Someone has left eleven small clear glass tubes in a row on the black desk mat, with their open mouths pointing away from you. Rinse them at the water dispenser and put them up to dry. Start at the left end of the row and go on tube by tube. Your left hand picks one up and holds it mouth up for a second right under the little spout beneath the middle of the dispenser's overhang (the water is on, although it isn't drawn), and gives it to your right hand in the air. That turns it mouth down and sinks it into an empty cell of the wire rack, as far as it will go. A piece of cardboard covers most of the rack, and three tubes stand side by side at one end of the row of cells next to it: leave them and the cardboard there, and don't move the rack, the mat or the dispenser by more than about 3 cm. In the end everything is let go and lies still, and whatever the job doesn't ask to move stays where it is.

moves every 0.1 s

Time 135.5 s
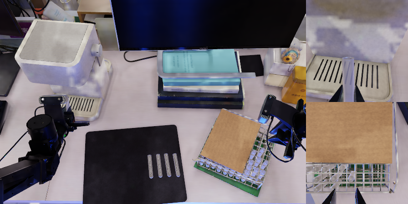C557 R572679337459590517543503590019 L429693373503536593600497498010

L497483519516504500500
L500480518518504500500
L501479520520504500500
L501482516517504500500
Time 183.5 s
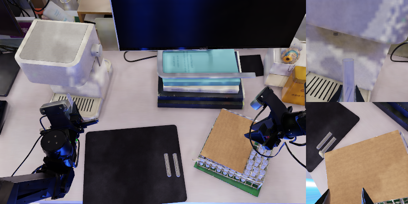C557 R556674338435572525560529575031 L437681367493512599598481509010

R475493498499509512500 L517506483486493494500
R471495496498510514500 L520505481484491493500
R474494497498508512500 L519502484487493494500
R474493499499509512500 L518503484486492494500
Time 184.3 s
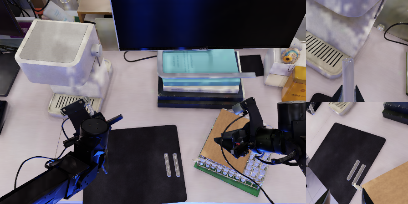C557 R535673333423553536562552559031 L455676356483542589590470532010

R475494500499509512500 L519501485488492496500
R476493503500511512500 L518504484486492496500
R473495502499513513500 L522504483484490495500
R477494502499510511500 L519503484487492496500
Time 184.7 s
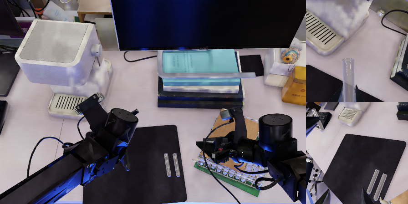C557 R524673331420543542559563550031 L466674352481557580584467543010

R476492504500511512500 L514506484486491497500
R470494503499513515500 L515504485485490496500
R477494503500511512500 L511504487488493497500
R478492506500512513500 L508506486487493496500
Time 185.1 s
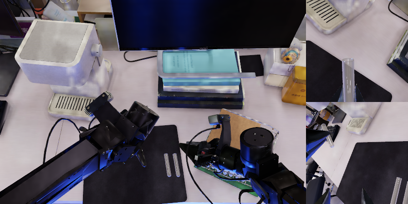C557 R514673330419533549555572542031 L473673348479569569577468555010

R471494506500514515500 L510505487485491495500
R477495504500510512500 L507505489488493497500
R482492507500512513500 L505507488486493497500
R480493508499514516500 L507505488484492495500
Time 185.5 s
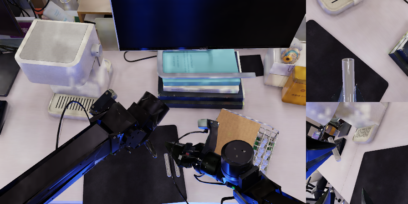C557 R504674331422523558549581534031 L478673346480580556569471566010

R486495505499510512500 L503505490488494497500
R490492507500511514500 L501507489487493497500
R488492508500513516500 L503506490485492496500
R491494505500511513500 L500505491487494497500
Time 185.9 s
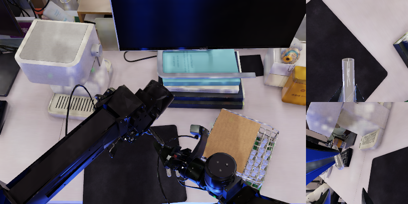C557 R498675331426515565540588526031 L481673344484589542560475576010

R494491507500512514500 L499506490488495498500
R494492508499513516500 L500505491488495498500
R496493506499510513500 L499505492490496499500
R498490506500510514500 L497505492492497501500
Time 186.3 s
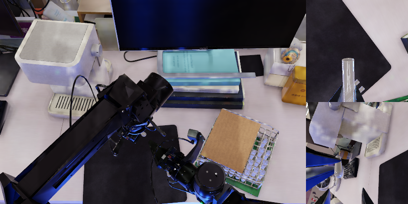C557 R495676333432507573530593519031 L483673342487594532555480581010

R497490507500511515500 L498504493494498502500
R498492506500511514500 L498505493495499502500
R499491506500511514500 L496505494496499502500
R499491506500511515500 L496504496497500503500
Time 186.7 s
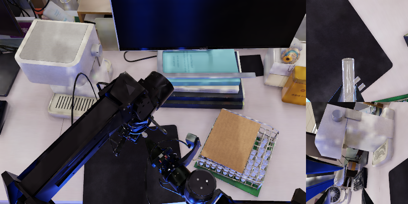C557 R492676334440500580519597515031 L483673342487595529553481583010

R500492506500509513500 L496504496497500503500
R501492505500507510500 L495504496498500503500
R503492504501505507500 L495504496498500503500
R503494502501504504500 L496503497498500502500
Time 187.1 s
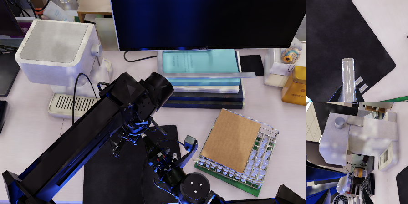C557 R491676335444496583512598513031 L483674341486595528553484583010

R504494502501503503500 L497501499
R504494502501503503500
R503495502501502503500
R504494502501502503500
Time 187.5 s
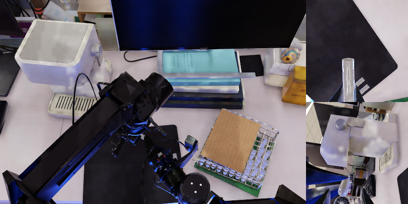C557 R491675335445495583511598513031 L482674340486595527553485583010

R503495501
R502497501
R502498500
hold
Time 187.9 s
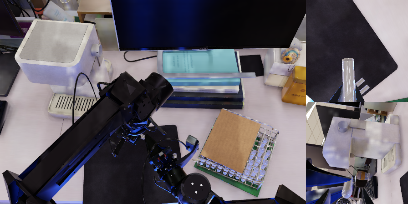C557 R492674335446494584510599514031 L482674341485595527553485583010

hold
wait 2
R496499503
R492499505
R489501506
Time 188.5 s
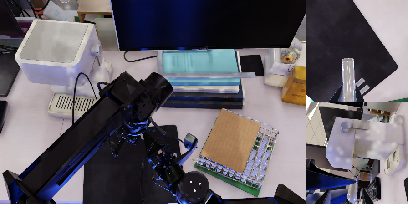C557 R491673337447492584508599515031 L482674341485595527553485583010

R490505506
R492505504499500498491
R494505502499500498491
R496505501499500498479
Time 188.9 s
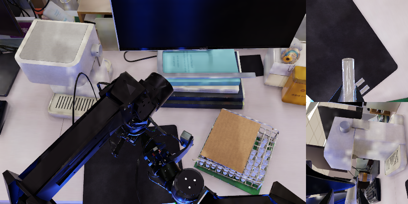C557 R488673338447493584509599514020 L482674341485595527553485583010

R497505500499500498483
R498503500500500499492
R498501499
R498501499
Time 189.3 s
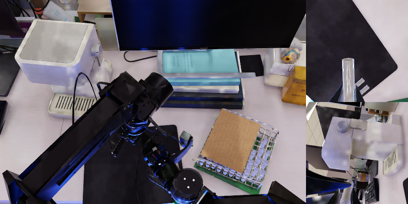C557 R488674338447493585510599514010 L482674341485595527553485583010

R498501499
R498501499500499499504 L501500500500500500520
L501500500500500500520
L501500500500500500512
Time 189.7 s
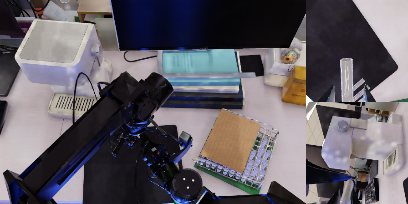C557 R488674338447493585510599514010 L482674341485595527553485583029

hold
hold
hold
hold
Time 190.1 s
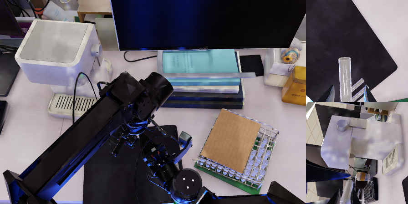C557 R488674338447494584510599514010 L482674341485595527553485583029

R503499499500499498500
R505499498501498497500
R513498495502495492500 L498500500
R520497493503492488500 L497500501500501500500
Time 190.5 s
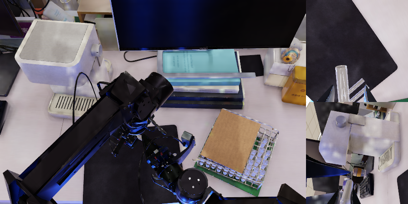C557 R491674336442497581516597516010 L482674341485595527553485583029

R529495493503490486500 L497502502500503500500
R533497493503489485500 L497502503500504500500
R527499495502492488500 L498500503501504499500
R527501496502491488500 L502502501501506499500
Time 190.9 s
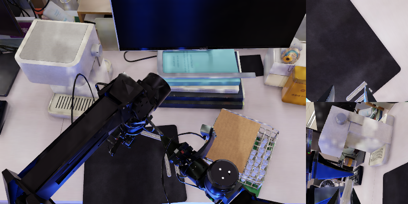C557 R503671335433504574529593521010 L481676342485595527557486581029

R532501497502490486500 L505505500501509499500
R528500498503492488500 L506505499500508499500
R527501498502491488500 L511507497500509498500
R531503498502489486500 L515511495500510498500
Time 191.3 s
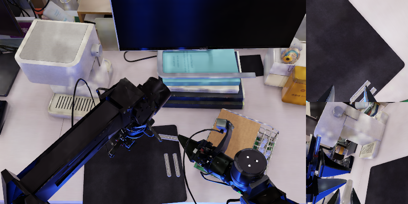C557 R515670334426513566541587528010 L482680341487595528565487575029

R528501499502492488500 L514510496501509499500
R527501499502491488500 L514510496501508499492
R532500500502489486500 L515510495501509499492
R528500501502491488500 L514509496501508498495
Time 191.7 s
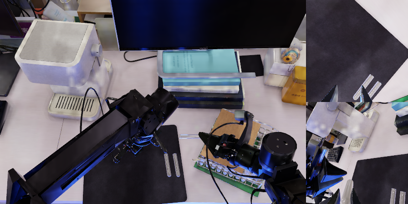C557 R527669335423523559550579535010 L487685338489595528572488568022

R527502499502490488500 L514509496501509498500
R531502500502489487500 L516510495501509498500
R528501501503491488500 L514508495500508498500
R527504500502490488500 L515509495500509498500
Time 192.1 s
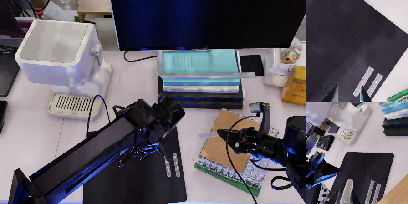C557 R538669337421533552557569543010 L492689336493595529579487560022

R532505501502489487500 L516512494500510499500
R528504500502491489500 L514511495500508499500
R527505498501490489500 L515512495500508499500
R531504500501489487500 L515515495500509499500
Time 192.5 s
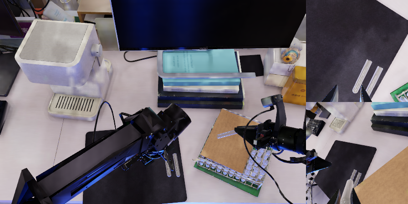C557 R551669339422544545563558552010 L496694334496595530584487552022

R528504500501490489500 L513514495500508499500
R527506498501489489500 L513512495500509499500
R530507500502489488500 L512511496500510499500
R527506500502491490500 L510510497499508499500
